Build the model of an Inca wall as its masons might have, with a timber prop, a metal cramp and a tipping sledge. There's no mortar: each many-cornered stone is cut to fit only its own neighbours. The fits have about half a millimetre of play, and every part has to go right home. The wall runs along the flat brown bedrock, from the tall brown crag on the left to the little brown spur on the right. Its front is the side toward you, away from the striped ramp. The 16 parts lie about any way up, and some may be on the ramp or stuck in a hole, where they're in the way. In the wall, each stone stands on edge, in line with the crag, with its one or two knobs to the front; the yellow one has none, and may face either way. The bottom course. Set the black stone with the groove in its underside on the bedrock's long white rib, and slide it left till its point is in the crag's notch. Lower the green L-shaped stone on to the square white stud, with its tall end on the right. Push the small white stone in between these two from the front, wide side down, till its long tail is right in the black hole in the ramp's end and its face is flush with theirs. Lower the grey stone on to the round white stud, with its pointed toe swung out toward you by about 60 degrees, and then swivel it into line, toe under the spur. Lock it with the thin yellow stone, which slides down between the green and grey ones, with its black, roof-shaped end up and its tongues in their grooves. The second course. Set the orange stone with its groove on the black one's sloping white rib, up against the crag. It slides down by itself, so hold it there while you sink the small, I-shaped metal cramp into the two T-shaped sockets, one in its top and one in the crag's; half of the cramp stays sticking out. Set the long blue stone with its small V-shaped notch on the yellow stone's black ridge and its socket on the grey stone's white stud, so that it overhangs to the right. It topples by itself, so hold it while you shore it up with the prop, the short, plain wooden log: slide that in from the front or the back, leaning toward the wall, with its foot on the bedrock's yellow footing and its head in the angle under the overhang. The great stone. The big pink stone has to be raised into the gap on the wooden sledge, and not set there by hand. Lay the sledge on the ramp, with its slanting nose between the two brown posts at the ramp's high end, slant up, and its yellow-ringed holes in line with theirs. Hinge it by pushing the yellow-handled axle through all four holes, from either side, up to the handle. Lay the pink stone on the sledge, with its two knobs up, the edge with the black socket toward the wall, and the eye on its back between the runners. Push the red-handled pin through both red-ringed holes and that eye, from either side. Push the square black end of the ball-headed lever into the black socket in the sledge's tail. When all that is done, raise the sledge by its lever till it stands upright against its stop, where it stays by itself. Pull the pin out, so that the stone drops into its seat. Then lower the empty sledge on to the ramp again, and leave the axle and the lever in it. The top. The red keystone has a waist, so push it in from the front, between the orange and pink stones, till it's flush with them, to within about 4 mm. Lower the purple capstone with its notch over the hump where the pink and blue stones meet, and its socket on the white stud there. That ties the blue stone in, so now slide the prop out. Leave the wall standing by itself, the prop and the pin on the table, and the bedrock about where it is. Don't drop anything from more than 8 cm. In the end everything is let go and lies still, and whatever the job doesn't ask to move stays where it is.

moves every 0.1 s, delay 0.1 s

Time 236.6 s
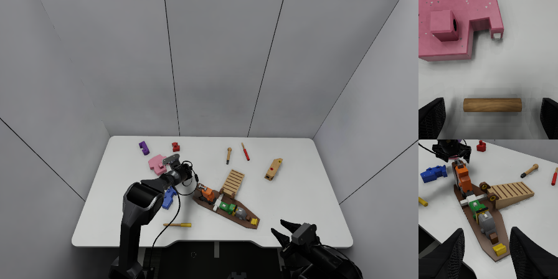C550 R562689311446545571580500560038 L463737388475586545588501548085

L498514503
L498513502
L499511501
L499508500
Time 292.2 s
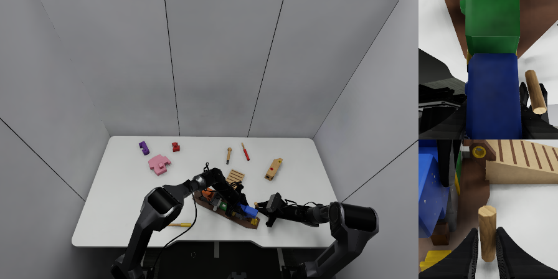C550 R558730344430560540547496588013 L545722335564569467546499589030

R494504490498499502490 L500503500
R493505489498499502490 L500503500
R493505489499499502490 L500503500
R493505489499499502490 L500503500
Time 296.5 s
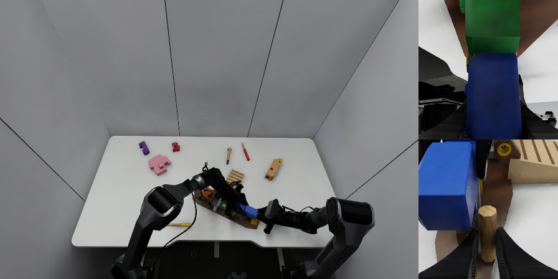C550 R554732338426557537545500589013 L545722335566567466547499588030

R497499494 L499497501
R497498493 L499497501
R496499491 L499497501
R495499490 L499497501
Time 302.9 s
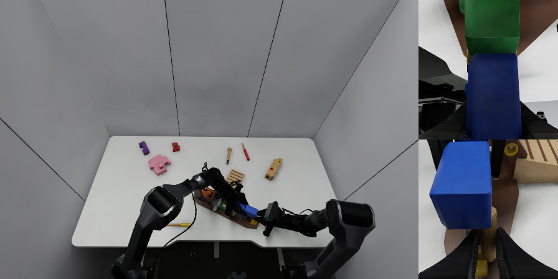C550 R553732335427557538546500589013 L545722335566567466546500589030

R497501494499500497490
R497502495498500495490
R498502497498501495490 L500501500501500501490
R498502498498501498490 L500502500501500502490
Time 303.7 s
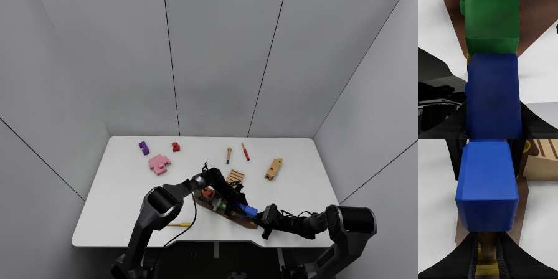C550 R552732333429560537545499589013 L545722335565568466546499589030

L501502499
L501502500
L501502500
L501502500
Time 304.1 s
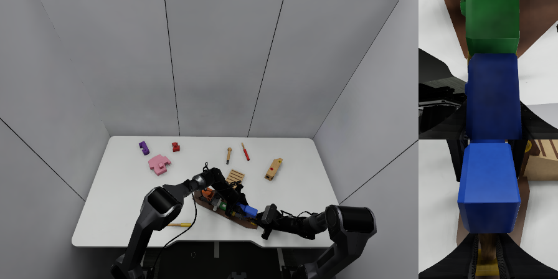C550 R552732333429560537546499589013 L545722335565569467546499589030

hold
hold
hold
hold
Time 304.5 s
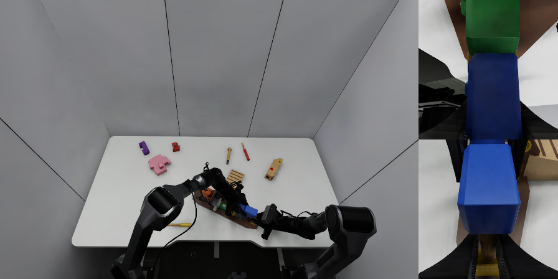C550 R552732333429560537546499589013 L545722335564569467546500589030

R500501500499500499540 L500501499500500500523
R500501500499500499540 L500501500500500500523
R501500500500500499540 L500501500500500500519
R501498501501500500521 L500496499
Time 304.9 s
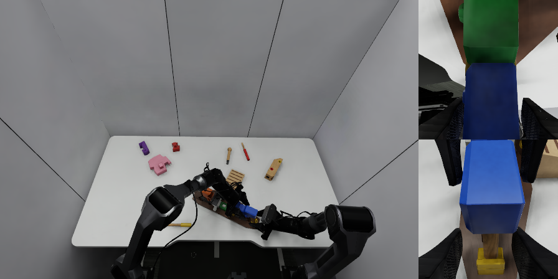C550 R552733332430561536546500589049 L545724335563570467546500589051

R501498502501500500506 L501494499
R500498501 L500494499
R500498501 L500494499
R500498501 L500495499
R509490497 L492486504
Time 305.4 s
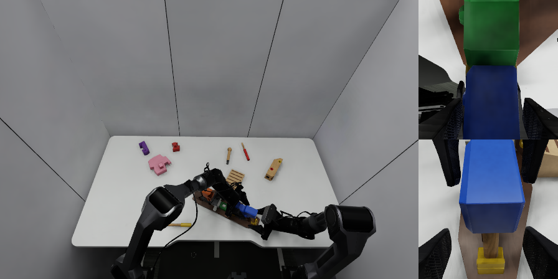C550 R552733332430562536546500589063 L545725335563570467546500589052

R518481492 L483479508
R518472490 L473470512
R512467490499499500500 L465466516501500500500
R510465494504504498500 L464464511507503499500
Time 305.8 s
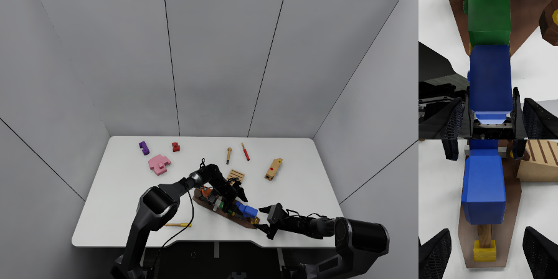C550 R556726331430561538546498589063 L540717338565569467547498588052

R511464501510510495500 L466463504513506498500
R512467505514514494500 L470467497518509498500
R514473504514517494500 L473471493520511498500
R517476507513518496500 L475476492521511498500
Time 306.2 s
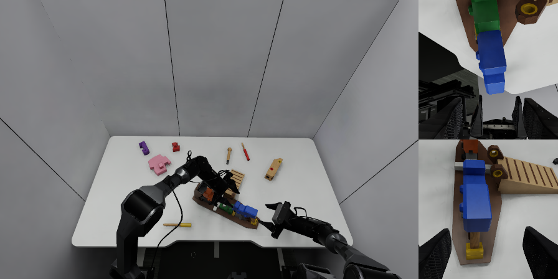C550 R560713331438559552554484583063 L530704339565571474551484584052

R519475512513520499500 L475478492522510498500
R522475520510522501500 L476480494522509498500
R525475526507522503500 L477482496522508498500
R521482522504518503500 L483487499516505498500
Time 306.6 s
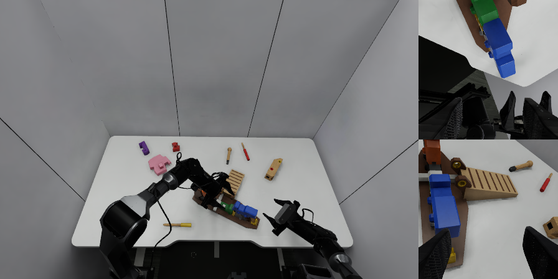C550 R566705335453552571569471567063 L522695334565574482561464571052

R520480526502517504500 L483489498516505499500
R522479531501518505500 L482489497517506499500
R520481529500517505500 L483490498515505500500
R520485532498517505500 L482490498516506500500
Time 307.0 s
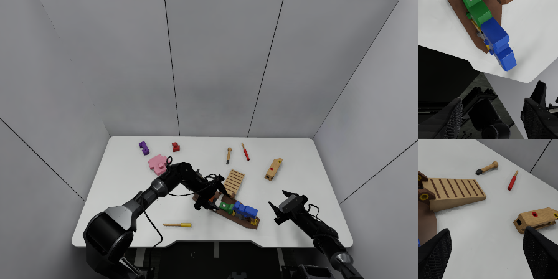C550 R573698343465547581581472551063 L517691332565575489565452559052

R521489535496518506500 L480490497517506500500
R519491531496516505500 L483492498516505500500
R518494533495517506500 L482492497517506500500
R519497536493518507500 L480491495519506500500
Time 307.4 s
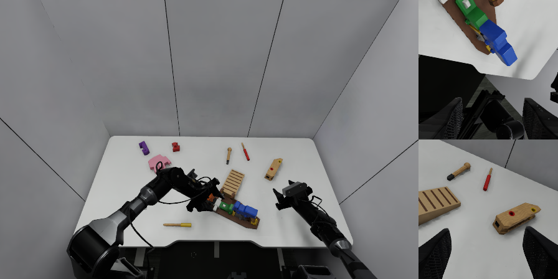C550 R579695352478549584591479536063 L511687329566575496568442545052

R515498530494515506500 L483493497516505500500
R510498532494514507500 L482493497517505501500
R504499537494514510500 L479493495519506501500
R510504533493516507500 L476493493522508502500
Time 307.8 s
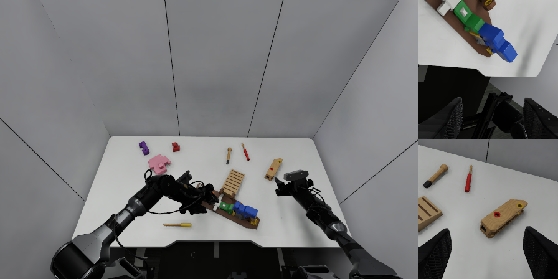C550 R583695363488554584597487522063 L506684326566575505571435529052

R518509525492518503500 L475494492524508502500
R517511519492517502500 L475495493524508503500
R511509518494514503500 L475496493524508503500
R507511523493515504500 L476497493524508504500
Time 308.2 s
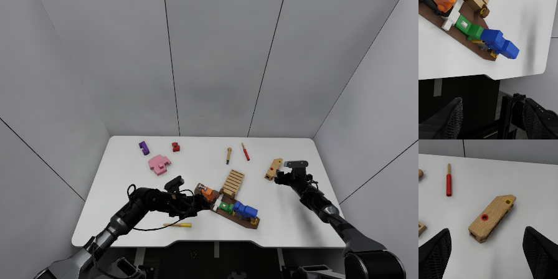C550 R587697371500560580600495505063 L498682321567573515573432505052

R506515528492518505500 L476498493525508504500
R504520528490520505500 L477500494525507504500
R503524525488522507500 L477501494524507505500
R500527521487522507500 L478502495524507505500
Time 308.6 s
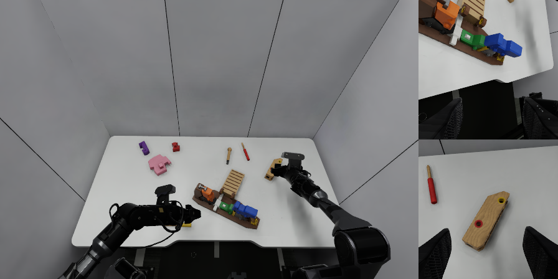C550 R588703379510568573599500486063 L490682317567569527574436480052

R497530518487522506500 L478503495524506506500
R493533513486521505500 L479504495524506506500
R491535510486521505500 L479504496524506506500
R488536506486520504500 L481505496524506507500
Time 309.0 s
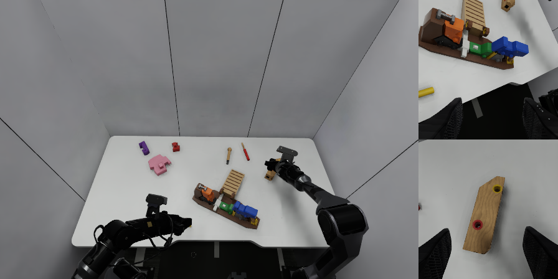C550 R587713385521579558593503463063 L482683314566564538575448459053

R486534502486519504500 L483505498523505507500
R489526499489514502500 L488504501517503505500
R495514498494508501500 L487505501518504506500
R499505499498504500500 L487505499519504506500
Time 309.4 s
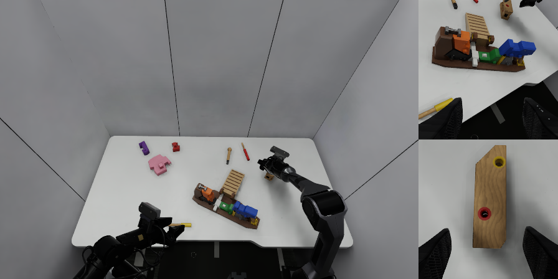C550 R582723386527586543584500446063 L477685311565559548574463444052

L490503500515503505500
L490504502515502505500
L490503502515502505500
L490504502515502505500
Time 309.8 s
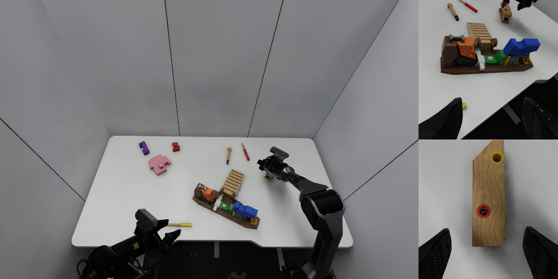C550 R582724386527587542583500444063 L474687310565554554573477435052

L493502503511501503500
L495502503510501503500
L495502503511501503500
L494502503512501504500
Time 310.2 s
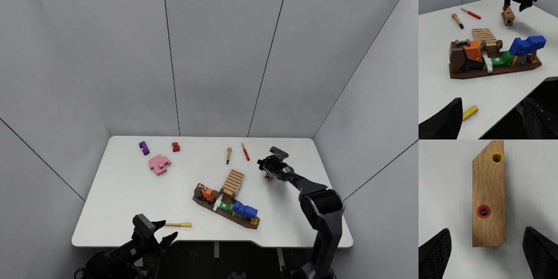C550 R582724386528587541583500444063 L471689310564550558572488431053

L494502502512501504500
L495501503509501503500
L497499503506500501500
L499497504503499500500
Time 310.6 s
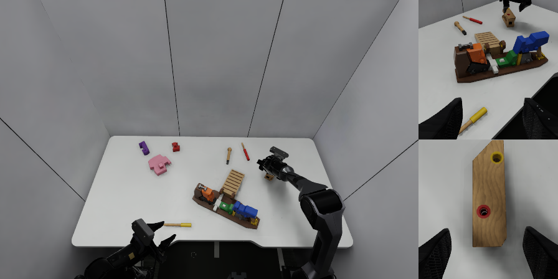C550 R582724386528587541583500444063 L470690309564547561570499429052

L499497504
L500497504
L500497503
L500497503
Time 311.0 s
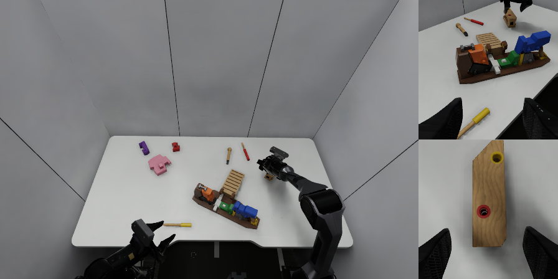C550 R582724386528587541583500444063 L469690310563546562570500429052

L500499502
hold
hold
hold
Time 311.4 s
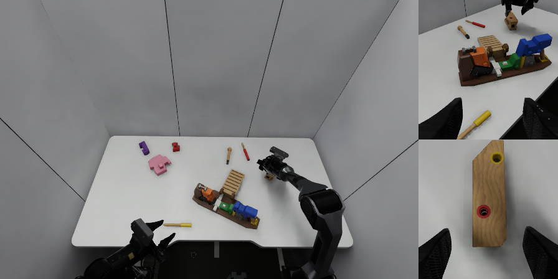C550 R582724386528587541583500444063 L469690310563545563571500429053

hold
R503509504
R506516507
R506514507
R506513508
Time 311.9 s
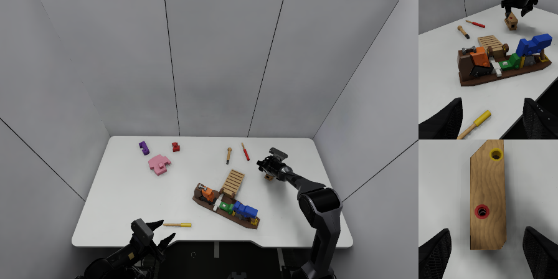C550 R583727386529587540583498444063 L469690310563545563571500429053

R506512509
R505512510
R504508508
R503506507
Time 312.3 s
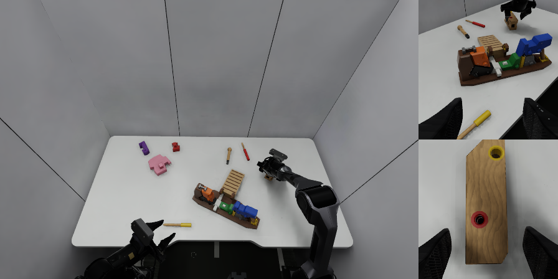C550 R585731388529587540583497444063 L469690310563545563571500429053

R503505506
R504506507
R504507507
R504507507
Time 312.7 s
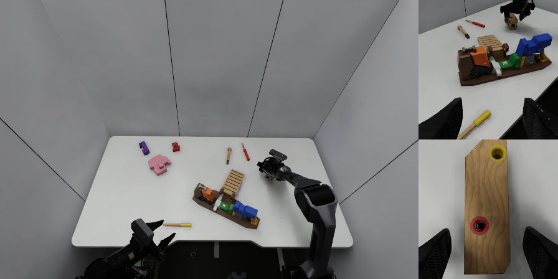C550 R585734389529587540583498444063 L469690310563545563571500429053

R503505506
R502502505
R501500504
R501499503
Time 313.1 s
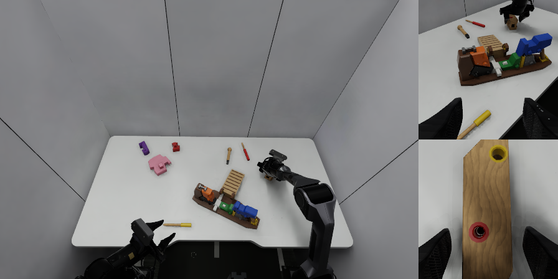C550 R586735390529587540583498444063 L469690310563545563571500429053

R501500503
R501500503
R501500502
hold
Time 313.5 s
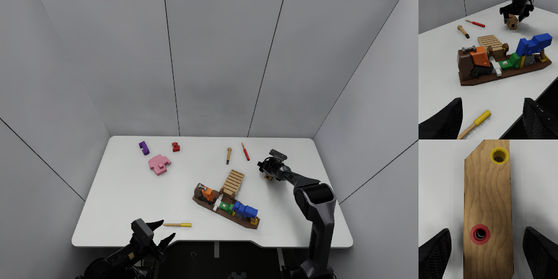C550 R586735391529587540583499444063 L469690310563545563571500429053

hold
hold
hold
R500500500500501500460
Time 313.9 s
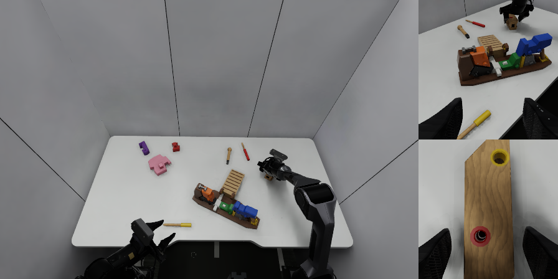C550 R586735391528587541583499444063 L469690310563545563571500429053

R500500500500500500460
R500500500500500500460
R500500500500500500462
R500500500500500500462
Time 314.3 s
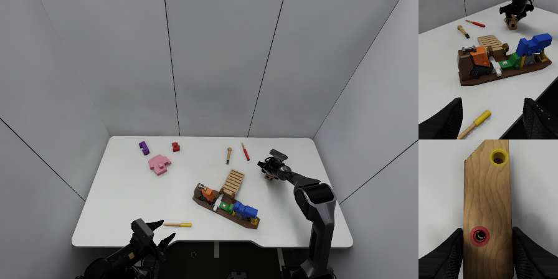C550 R586735391528587541583499444039 L469690310563545563571500429053

R500500500500500500462
R501494500
R501487500
R501482499
R500476500
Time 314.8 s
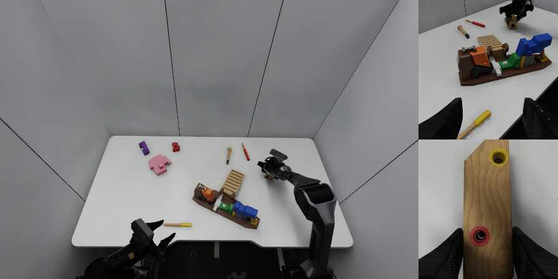C550 R586735391528587541583500444039 L469690310563545563571500429053

R501479500
R501485500
R501491499
R501493499
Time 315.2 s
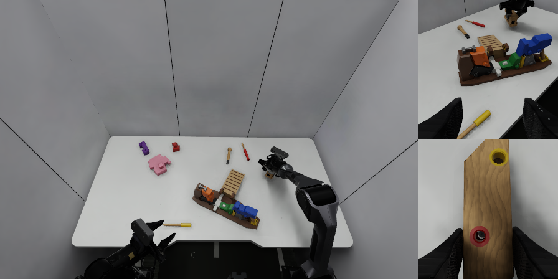C550 R586731391528587541583500444039 L469690310563545563571500429053

R501493500
R500494500
R500496500
R500498500
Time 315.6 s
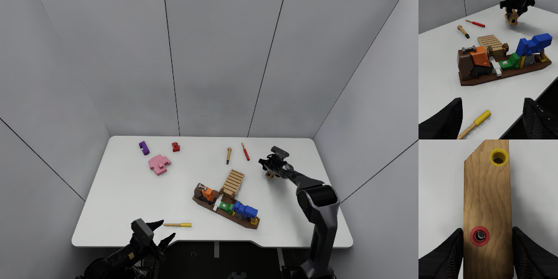C550 R586730391528587541583500444039 L469690310563545563571500429053

hold
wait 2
R488492498498493501490 L495495512506497504510
R475485496496485502490 L491490525511495509510
R466479494496479503490 L487485534516494513505
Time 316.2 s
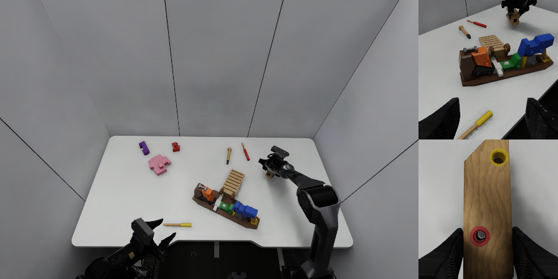C550 R585728391526588541584500446039 L469690312561545565572503430060

R460477492497476504490 L486480537519494516500
R459479490497475504490 L487476536520495516500
R459480489497475504490 L488474535520496516500
R459482488498475503490 L491474534520498516500
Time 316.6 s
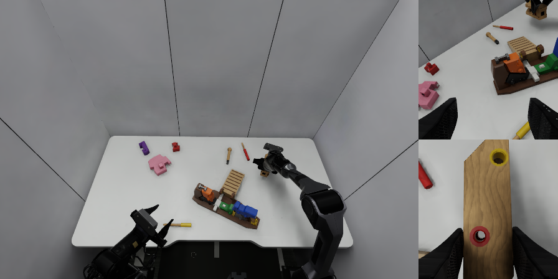C550 R574720388512590542595502469039 L465686324549542576574527438062

R460482487499475503490 L492473533520499517500
R460482486500475504490 L495473531519500518500
R461483485500475504490 L497473530519501518500
R462485484501475504490 L500474528519503518500
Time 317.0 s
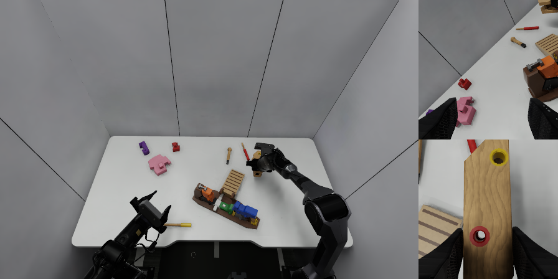C550 R562714385496591542600506496039 L462680334540535584567552447062

R462486482501475504490 L503475527518504518500
R463487481502475504490 L507475526519506518500
R464488479502475504490 L510473526520507517500
R464489478503475504490 L512477524518508517500
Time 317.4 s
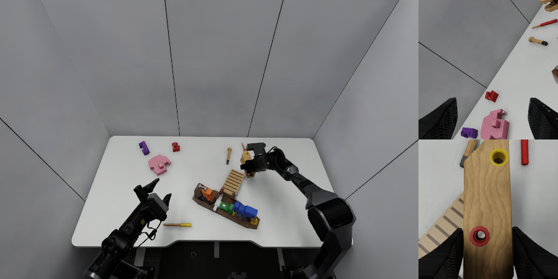C550 R551708380481589540596510524039 L464674343538527588552573455062

R464489477503476505490 L512481522516508518500
R465489477504476505490 L515485520515510518500
R466489476504476505490 L517487519515511517500
R467490475505476505490 L521489517515513516500
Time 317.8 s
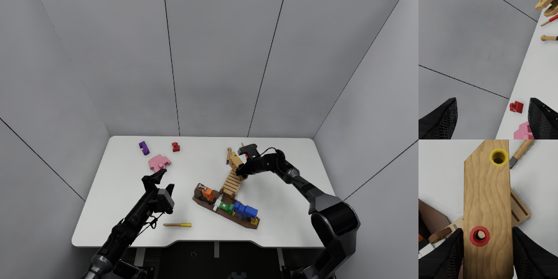C550 R541703375467587537587513547039 L467671350540521589535587464062

R468490475506476505490 L523491516514514515500
R468490474506477506490 L525494514513515515500
R469490474507477506490 L525496512513516515500
R470490473507478506490 L526500509512518514500
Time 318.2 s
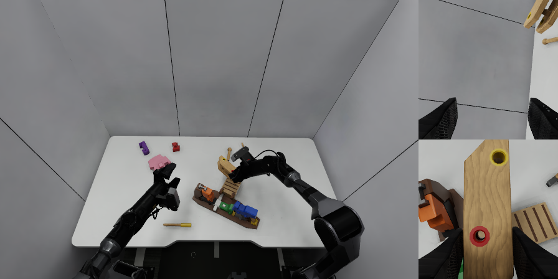C550 R530698367451581531568513572039 L475670356551517584510596474062

R471491472508478507490 L527503507511518514500
R472490472509479507490 L527508504510520513500
R472490472509479508490 L527509502510520512500
R481493481506486505490 L526512498509521511500
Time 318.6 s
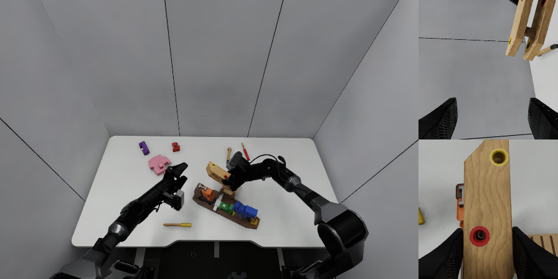C550 R521694359438574525547509588039 L484675358565519574490598483062

R489498489503493503490 L525514495508522510500
R496502495 L521514493507521508500
R498504496 L518513492505519506500
R498503497 L515511492504516505500
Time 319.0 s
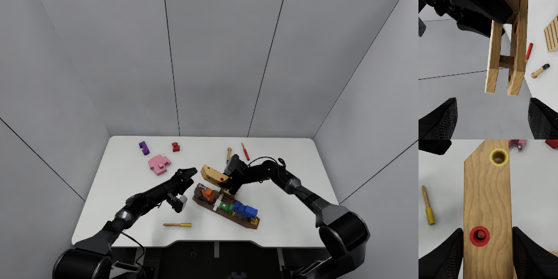C550 R517692357433571523538506592039 L492682357578522558477597493062

R498503498 L510505495503510503500
R498502499 L507503496503509502500
R499502499 L505503496503508501500
R499502500 L505503496502508501500
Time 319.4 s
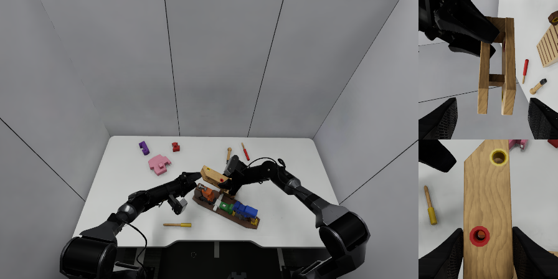C550 R517693356433571522538507592039 L495685355584524548474597498062

L505503495502507502500
L505503496502507502500
L505503496502507502500
L504503496502507501500
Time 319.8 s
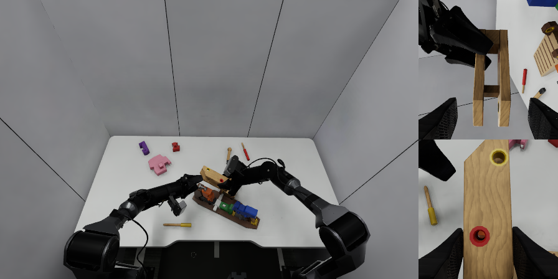C550 R517693356433571522538507592039 L496688353588525541473596500062

L503500498502505501500
L502498500502503501500
L501497501
L501497501
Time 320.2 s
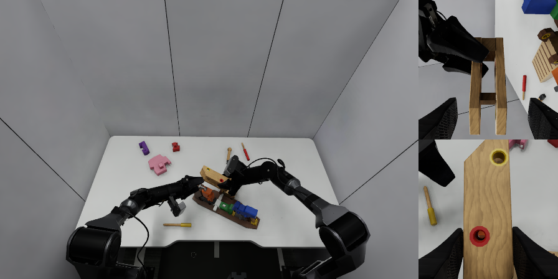C550 R517693356433571522538507592039 L497689352589525538472596502062

L500497501
L500497501
L500497501
L500498500
hold
